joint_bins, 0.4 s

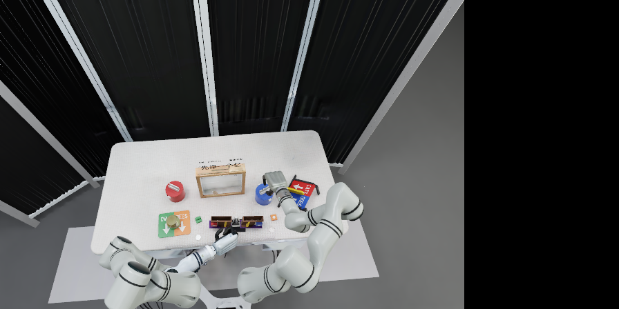R joints 51 -64 3 -118 -31 66 -38, 417 -223 118, 2 47 -88, 98 16 11, 28, tips -16 96 111, -32 121 134, -29 87 77, -41 86 60, -60 81 54. L joints -35 -111 3 -106 78 54 146, 252 -24 77, 72 8 -69, -1 -99 -11, 20, tips 16 95 109, 41 113 137, 36 84 80, 49 85 63, 64 81 53. Camera -121 -46 1233, 55 -2 -83, -6 -100 -1

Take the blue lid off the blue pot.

143 129 142 130 184 122 133 83 128 128 128 128 128 128 128 128 128 128 128 128 128 128 128 128 128 128 128 128 128 128 64 128 128 128 128 128 128 128 128 128 128 128 128 128 128 128
